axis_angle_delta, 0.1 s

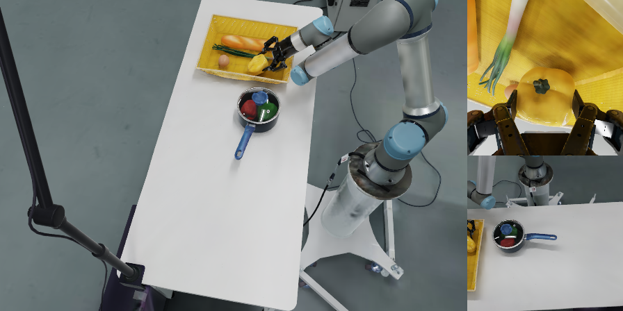R 640 -72 64, 57 47 -67, -79 52 -31, 67. Camera 36 826 1266, 30 -35 -89, -76 -64 0

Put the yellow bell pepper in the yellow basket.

position: 0.2 -0.1 -0.3; rotation: 0.29 -0.93 -0.21 0.1; gripper: 8.5
